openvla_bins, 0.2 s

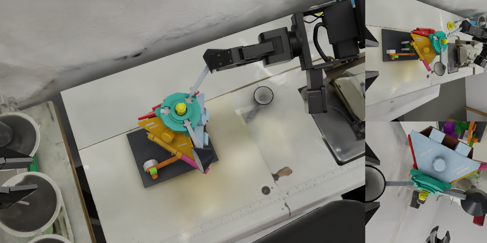R 67 -107 589, -96 20 21, -19 9 -98, 51. L -228 79 466, 67 4 74, 31 89 -33, 34. Camera 799, 0 -35 -94

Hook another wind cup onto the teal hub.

127 129 129 128 128 128 25 128 128 128 128 128 128 85
